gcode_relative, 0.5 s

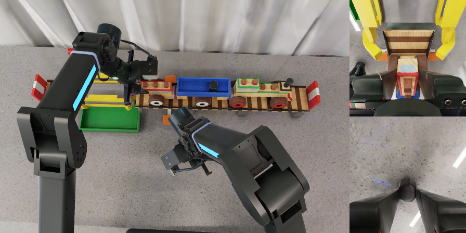R 312 -50 19, 0 -1 -100, -89 -45 0, 23. L 497 95 130, -2 -52 -85, 100 -4 0, 31. Camera 150 3 845, 33 1 -94, -1 -100 -1

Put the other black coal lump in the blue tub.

T1 G91 G1 X33.1 Y3.4 Z67.7 A-2.7 B-6.2 C10.0 S0.0
T2 G91 G1 X0.0 Y0.0 Z0.0 A0.0 B0.0 C0.0 S0.0
